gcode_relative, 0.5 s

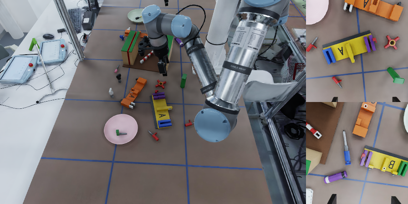R 342 -308 311, -15 -14 -98, 16 -98 11, 88. L 340 407 328, -24 1 -97, -11 -99 2, 87. Camera 377 1112 1026, 3 -58 -82, -100 -4 0

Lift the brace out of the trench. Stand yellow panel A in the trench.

T1 G91 G1 X4.4 Y26.9 Z-7.1 A-2.3 B-1.1 C1.1 S87.6
